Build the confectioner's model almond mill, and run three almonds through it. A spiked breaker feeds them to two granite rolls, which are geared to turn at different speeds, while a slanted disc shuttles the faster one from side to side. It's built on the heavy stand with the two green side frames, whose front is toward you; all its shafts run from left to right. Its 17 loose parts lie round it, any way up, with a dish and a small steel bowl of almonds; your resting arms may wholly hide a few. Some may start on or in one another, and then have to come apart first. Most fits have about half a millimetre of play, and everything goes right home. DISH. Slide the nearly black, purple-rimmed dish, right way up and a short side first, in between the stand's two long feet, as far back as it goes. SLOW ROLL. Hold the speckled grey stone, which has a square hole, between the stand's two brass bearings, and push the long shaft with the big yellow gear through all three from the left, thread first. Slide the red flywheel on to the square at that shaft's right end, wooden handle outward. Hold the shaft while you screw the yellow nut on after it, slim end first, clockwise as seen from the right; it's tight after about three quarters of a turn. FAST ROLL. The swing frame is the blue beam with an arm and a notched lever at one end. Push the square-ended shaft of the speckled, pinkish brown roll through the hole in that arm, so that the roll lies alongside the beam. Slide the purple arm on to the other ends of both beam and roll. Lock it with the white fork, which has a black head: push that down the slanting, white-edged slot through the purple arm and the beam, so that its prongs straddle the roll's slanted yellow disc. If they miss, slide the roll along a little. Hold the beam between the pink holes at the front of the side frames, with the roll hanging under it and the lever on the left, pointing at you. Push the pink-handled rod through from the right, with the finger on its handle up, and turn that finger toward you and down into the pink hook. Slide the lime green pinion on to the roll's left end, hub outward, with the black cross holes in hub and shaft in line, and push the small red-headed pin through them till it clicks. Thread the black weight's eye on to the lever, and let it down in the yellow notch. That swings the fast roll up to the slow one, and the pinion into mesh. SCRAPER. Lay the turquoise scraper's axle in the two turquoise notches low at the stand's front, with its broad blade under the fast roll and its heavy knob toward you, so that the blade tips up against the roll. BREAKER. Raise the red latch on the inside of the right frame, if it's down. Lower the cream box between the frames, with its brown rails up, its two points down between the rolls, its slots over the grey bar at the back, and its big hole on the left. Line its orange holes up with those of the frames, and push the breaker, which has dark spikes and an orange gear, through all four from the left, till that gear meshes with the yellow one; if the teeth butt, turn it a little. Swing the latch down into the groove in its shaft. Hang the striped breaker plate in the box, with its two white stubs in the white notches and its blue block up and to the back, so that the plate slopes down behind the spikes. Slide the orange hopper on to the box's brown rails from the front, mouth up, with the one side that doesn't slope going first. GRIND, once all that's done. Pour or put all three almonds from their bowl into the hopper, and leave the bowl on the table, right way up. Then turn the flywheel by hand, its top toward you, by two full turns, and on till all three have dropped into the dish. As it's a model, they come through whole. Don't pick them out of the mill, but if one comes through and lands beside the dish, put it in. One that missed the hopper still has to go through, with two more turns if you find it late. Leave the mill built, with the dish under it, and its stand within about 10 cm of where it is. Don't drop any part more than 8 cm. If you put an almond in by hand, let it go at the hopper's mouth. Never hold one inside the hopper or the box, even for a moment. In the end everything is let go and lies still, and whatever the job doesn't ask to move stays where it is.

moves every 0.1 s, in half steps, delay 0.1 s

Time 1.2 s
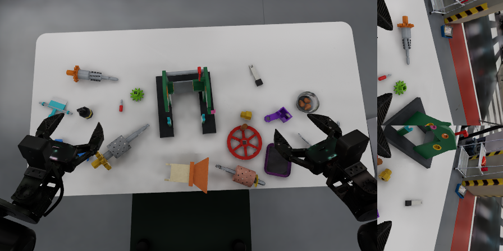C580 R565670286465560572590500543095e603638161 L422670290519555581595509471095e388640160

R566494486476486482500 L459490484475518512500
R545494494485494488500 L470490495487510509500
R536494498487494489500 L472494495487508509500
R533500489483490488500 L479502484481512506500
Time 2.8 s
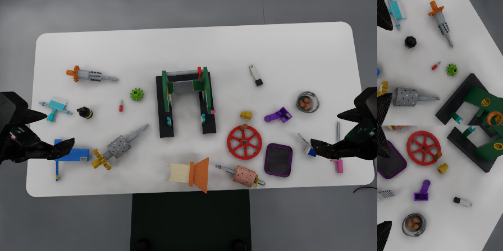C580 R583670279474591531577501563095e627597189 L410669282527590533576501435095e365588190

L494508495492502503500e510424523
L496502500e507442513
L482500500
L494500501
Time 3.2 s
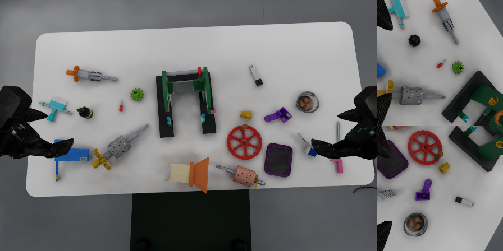C580 R584670279474591531578501563095e627596189 L410670281527591530576499435095e366578194

L498498502
hold
hold
hold
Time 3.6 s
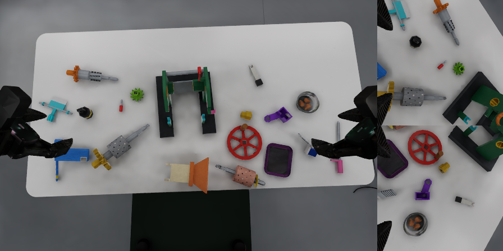C580 R584670279474591531578501563095e627596189 L410670281527591530576499435095e366578194

hold
R500498500500504502500 L498498500498502496500
R500498500500510504500 L496500500497502492500
R500498500498512504500 L494506495495498487500
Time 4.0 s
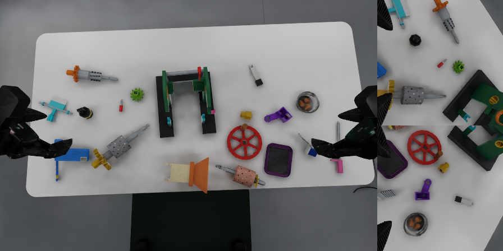C580 R584670279474591532579502561095e627596189 L410670281529591529575497434095e365580192

R500496500497510506500e500496502 L497512486493500485500
R502496498497516508500 L493526467490500479500
R502496496497522510500 L500536458488502475500
R500498498497514506500 L503526472494498481500
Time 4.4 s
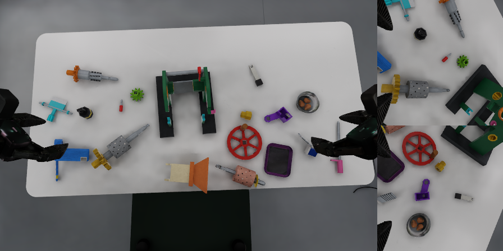C580 R583670279473591533586507551095e627597189 L408675276541589522573483434095e365592188

R500494502500506502500e502490500 L498514478497496488500
R498496496497512506500 L495524467493500485460
R501496490495522510500 L497542447490500479460
R501496490495524510500 L492550443488498479460
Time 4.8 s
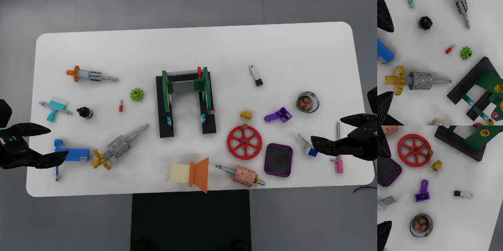C580 R583669278472590534590512542095e626599188 L408680269550585519571473435076e366606181

R499492490497524512500 L496554443486500477471
R497490486497524512500 L497556445486500477487
R497494486495522512500e500506478 L497554449488498481495
R496496480495526514500e499508470 L510552461488500481500
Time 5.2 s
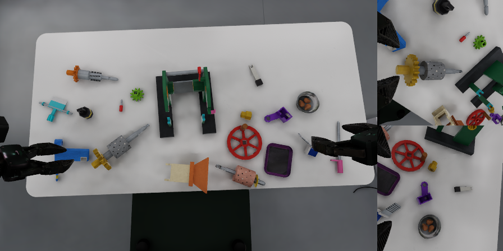C580 R582666275471588537595522524095e625605183 L408691259564576513565456438047e367611176

R499498470493532513500 L521552470486500477500
R494500463492534515500 L524544480490500483500
R493498465492534515500 L523534492493502489500
R490502461492534515460 L518514500497502494500
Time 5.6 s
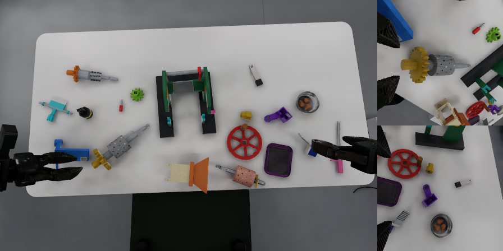C580 R581665270471587539595531502095e623609175 L412698256571570508560446441047e368614177

R490504459492534515460 L508504499
R488506455492534517460
R488506455494534516460 L502500496
R489510453494534516460 L502500496
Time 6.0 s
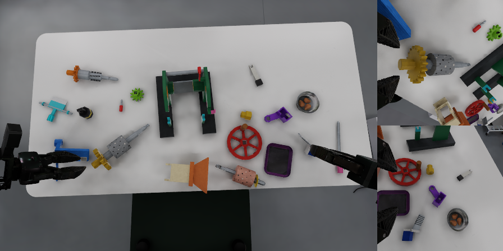C580 R579666261472586543587542474043e617618160 L412699256571569508560445441047e368615178

R487512452492534517466 L502500496
R486516454492534517479
R486520454492534515491
R486524454492534515500
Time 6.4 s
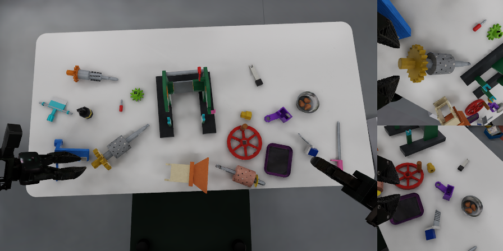C580 R577669253473584546572550451016e605624145 L413699256572569508559445441047e368615178

R486526456494534516500
R484530456492534517500
R484534456492534517500e426510438
R486540460492534517500
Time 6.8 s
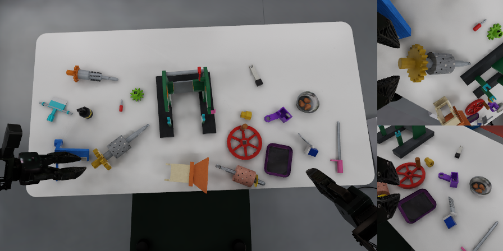C580 R575675246476584549554554435016e592628134 L413699256572569508559445441047e368615178

R484544462492534517500
R483548468492534517500
R483550470492534517500e444486460
R484554476492534517500e459478466
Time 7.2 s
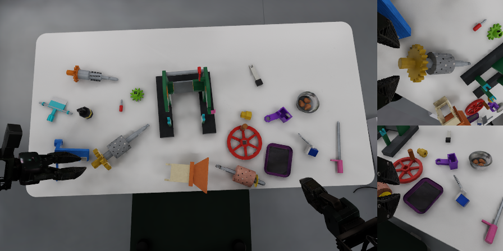C580 R573685241480583552526555421016e576630125 L413699256572569508559445441047e368615178

R484560474490532517500
R483558484492530517500
R487552493494526516500e485494490
R488540499497522514500e509486493
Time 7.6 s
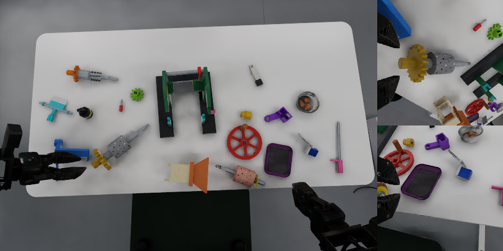C580 R572696239483583553502554416016e570629122 L413699256572569508559445441047e368615178

R489536491493516509500
R490530497495512508500
R492522503497510508500e520492502
R494518503499510506500e536484502
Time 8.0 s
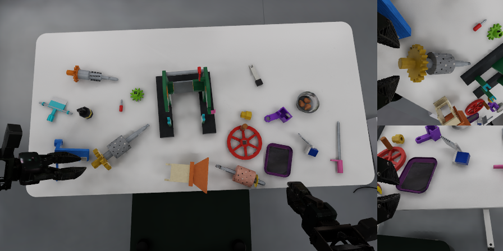C580 R571701240484583553491552415016e571628122 L413699256572569508559445441047e368615178

R490518495498506504500
R490516497495506506500
R496514502497508506500e527494507
R495512506499508506500e535490508
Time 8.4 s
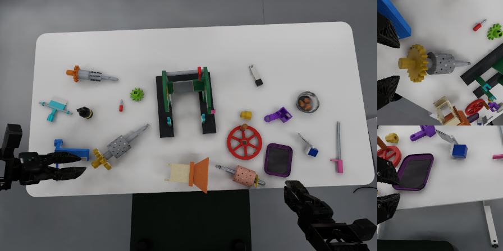C580 R571704240485583553485551416016e575627122 L413699256572569508559445441047e368615178

R490510495
R492504495
R496502498e510496501
hold
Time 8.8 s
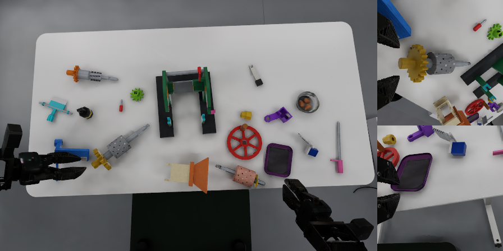C580 R570705240484583553484551415016e578626123 L413699256572569508559445441047e368615178

R496502496
hold
hold
hold
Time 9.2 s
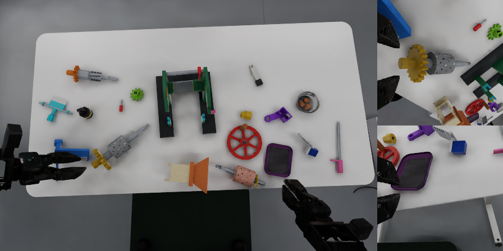C580 R570705240484584552484550415016e579626123 L413699256572569508559445441047e369615178

hold
R495512510 L510510501498500498500
R490522517 L520518502496498496500
R490516515 L518514502
R495514514e523506516 L514512503
R499516514e526504517 L514512503
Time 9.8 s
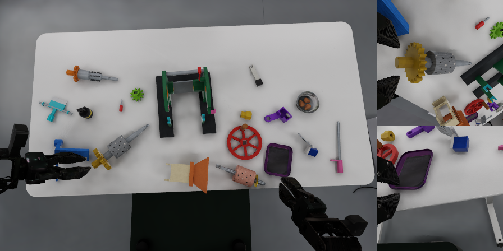C580 R569709242484584552484550415016e580629126 L416702256573568507559443443047e370618179

R495516512 L516514502
R495514512 L514510501
R497512510 L514510501
R497506508 L508506501
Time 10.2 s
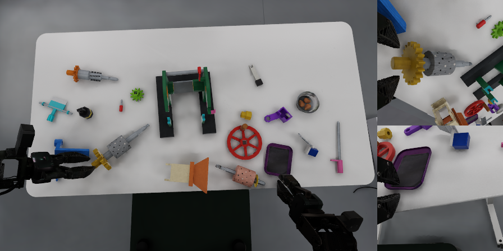C580 R568712244484584552484550415016e583630128 L419705256573568507559443443047e371620180

R499506508 L510504501
R499510510e513504511 L510506503
R499510510e515504512 L512508501
R497504506500500500485 L508504501500502500463
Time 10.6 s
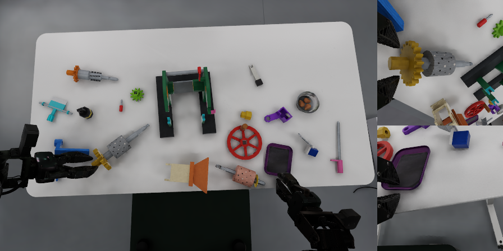C580 R568713245484584553484550415016e583631129 L420706257573568507559443443047e371621180

R498504502500502500485 L504500500500502500463
R500502500500500500491 L500498502500500500472
L498500500500500500489
L498500500500500500488
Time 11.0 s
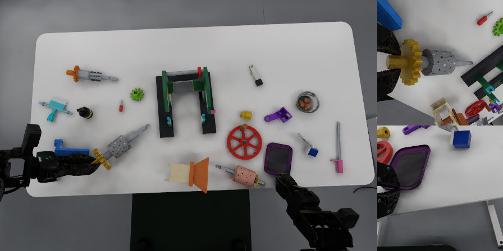C580 R568713245484584553483550415004e584631129 L421706257573568506558442443022e371622180

L498500502500500500488
hold
hold
hold
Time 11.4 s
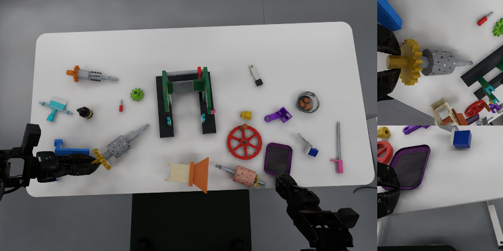C580 R568713245484584552484550415004e584630129 L420706257574567507558443442022e371622180

hold
R500480500 L500498500504500496490
R500460500 L500496500507500493490
R491440513 L502496498505500490490
R484432523 L504494500507500491490
R486448525 L502494502505498492490
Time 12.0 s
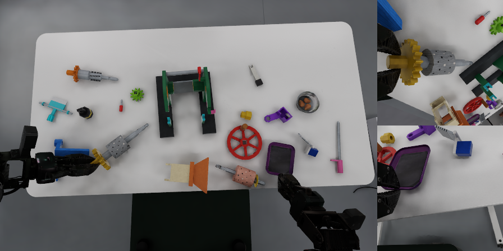C580 R566703247484584551484549414003e584631130 L420706257577564509555442440023e372622178

R473456533504498500498 L502494500505498494490
R460456538502494500498 L504492502507500493490
R445448547504492500498 L504492500507500493490
R445454545504492500498 L502494500507500493490
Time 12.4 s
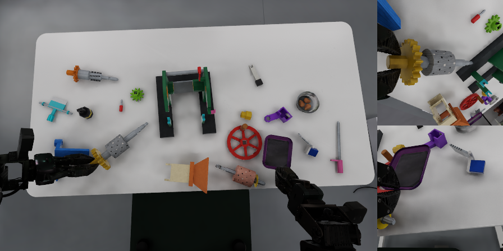C580 R561697252484585550486549414003e584636135 L420705257578561511554442439023e372623177

R435458544504492502498 L504494500505500492490
R437460544504492502498 L504496500505500492490
R431462543504492502498 L504494502507500493490
R432466541502492502498 L502494502507500493490
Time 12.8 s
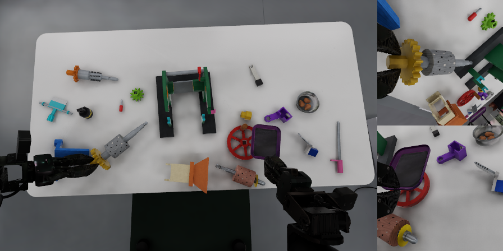C580 R548690260481585549491549413003e582646147 L420704257581556513551442436023e373624176

R426468539502492504498 L502492500507500493490
R428472539504492502498 L502494500505500494490
R424476535504492502498 L502496500
R426476533502492502498e487530571 L502496502
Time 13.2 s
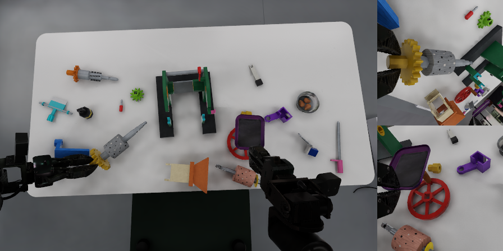C580 R535686267478585548495548413003e577654160 L420704256583555514550442436023e373624175

R425478531502492502498e491524573 L504496502
R425480531504490500498 L504496502
R421484526502490502498 L504496502
R423488525502492502498
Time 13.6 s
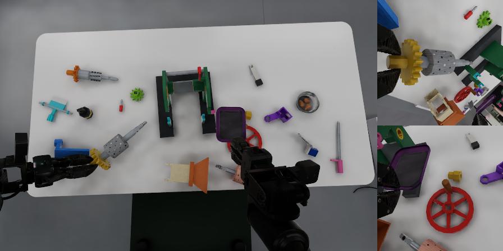C580 R521683272476585547500549413003e572659172 L420704257583554515549442435023e373624175

R421492522502492502498e480512560
R422494520502490502498e486508565
R426502517502488500498
R425512511502490502498
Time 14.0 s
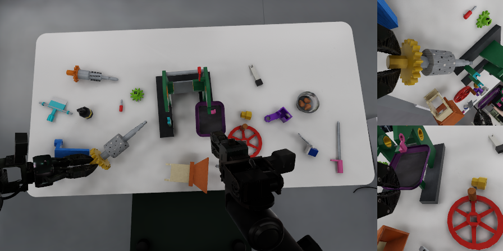C580 R506684276472584546505549413003e567661181 L420704257583554515549442435023e373625175

R425516509502492502498
R455508506e500498540
R472518503e519496534
R479528506
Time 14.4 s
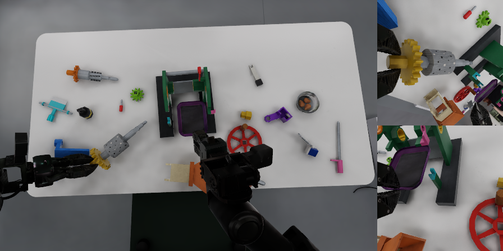C580 R499687277471584546506550413003e564662185 L420704257583554515549442435023e373625175

R474534497
R480526498
R484518496e510496519
R490516499e520494526
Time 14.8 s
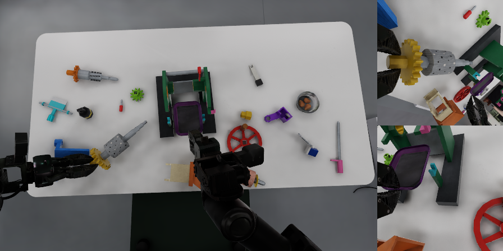C580 R495694277471584545506549413003e565661187 L421704257583554515549442435023e373625175

R497510508
R497510508
R497510508
R497508506e512496519
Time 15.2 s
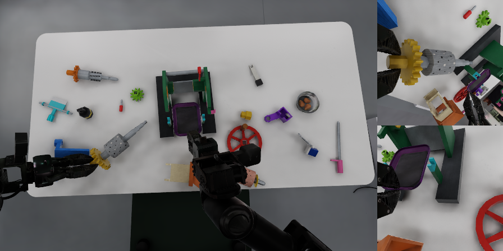C580 R494697278471584545507549413003e567661190 L421704257583554515549442435023e373625175

R497508508e516494524
R497504508
R498500504
hold
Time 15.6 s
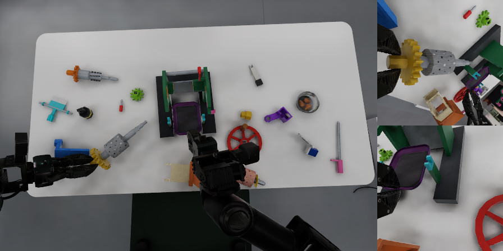C580 R495699279471584545507549413003e569660192 L421704257583554515549442435023e373625175

R498496502
R498496500
R498496502
R496496500
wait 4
R499510512
R498522522
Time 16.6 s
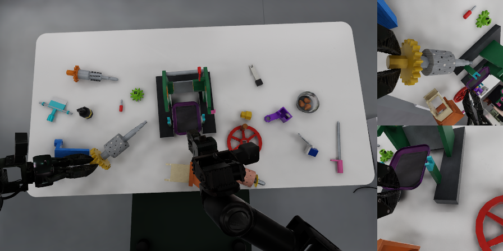C580 R494700280470584546507550413003e569660193 L421704257583554515549442435023e373625175

R501528528
R501530528e500496524
R501532526e502496524
R504532522
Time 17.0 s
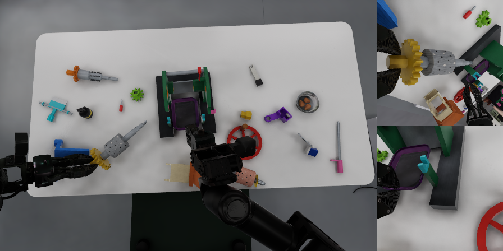C580 R493706285470584546507550413003e568660195 L421703257583554515549442435023e373625175

R502534520
R500534520498500500498
R501522514
R502514516
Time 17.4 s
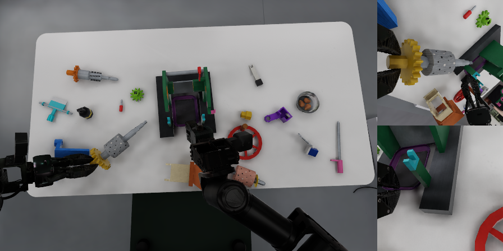C580 R493711288470584545507549413003e568659198 L421703257583554515549442435023e373625175

R500514518e502494522
R502514518e504494524
R505508511
R503504510
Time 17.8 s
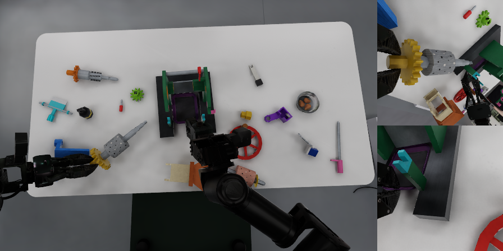C580 R493713291470584545507549413003e568659200 L421703257583554515549442435023e373625175

R501502512
R501500514
R499500514
R500500516e502492522
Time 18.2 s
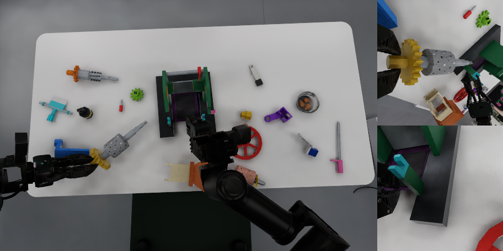C580 R493713293470584545507549413003e568658202 L421703257583554515549442435023e373625175

R501500512e506492523
R503500508
R503500506
R503498506
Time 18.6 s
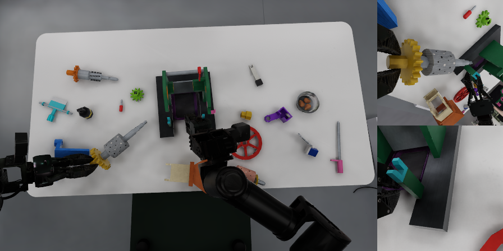C580 R492713294470584544507548413003e568658205 L421703257583554515549442435023e373625175

R503498506
R503498506
R504498504
R504498504
R504498504
R504498504
R504498504
R504498504
R504498504
R504498504
R504498504
R504498504
R504498504500500498520
R504498504500500498520
R502498502500502500516
R499504494498500500506
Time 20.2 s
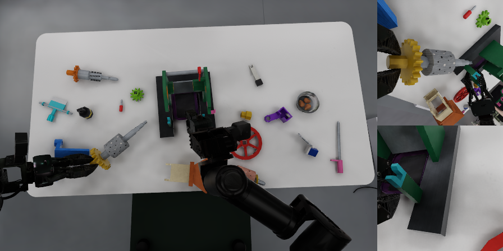C580 R493713296471584546507549413020e568657205 L421703257583554515549442435023e373625175

R497506492
R497504492
R497504494
R496504496
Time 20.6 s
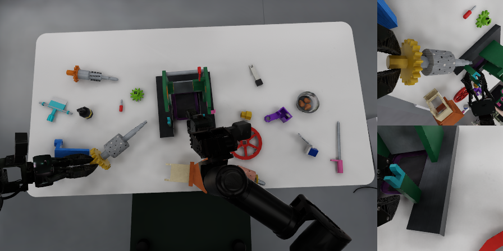C580 R493713295471584545507549413021e568657205 L421703257583554515549442435023e373625175

R498502496
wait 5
R502492498
R507486495
R515472489
